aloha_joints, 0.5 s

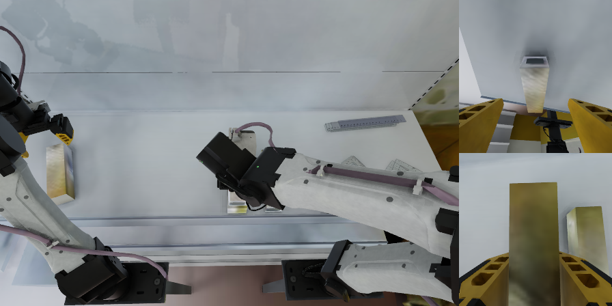R joints 53 81 44 -29 23 49, 232 -32 76, 53 6 -85, 1 -100 -7, 44. L joints 34 127 110 -86 -3 13, 307 452 85, -22 -8 -97, 35 -94 0, 94. Camera -28 -2 620, 50 -2 -87, -2 -100 1
[0.588, 2.216, 1.916, -1.503, -0.053, 0.228, 1.00, 0.920, 1.414, 0.767, -0.512, 0.402, 0.849, 0.47]

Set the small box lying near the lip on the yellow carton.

[0.592, 2.244, 1.914, -1.504, -0.054, 0.225, 1.00, 0.916, 1.481, 0.781, -0.522, 0.395, 0.849, 0.42]
